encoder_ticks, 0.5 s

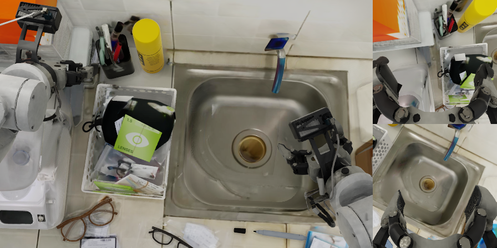R joints -71 -32 84 -135 -35 17 72, 431 -235 252, 71 25 -66, 40 -91 8, 104. L joints 16 -44 -41 -97 28 30 -80, 565 239 295, 58 -8 -81, -15 -99 -1, 120. Camera 235 -3 1118, 24 0 -97, 1 -100 0
1242,1684,3005,513,1647,2243,2864,104,2235,1548,1582,945,2365,2386,1139,120

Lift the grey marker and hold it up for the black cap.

1074,1791,3115,530,1774,2001,2801,78,2235,1548,1582,945,2365,2386,1139,120
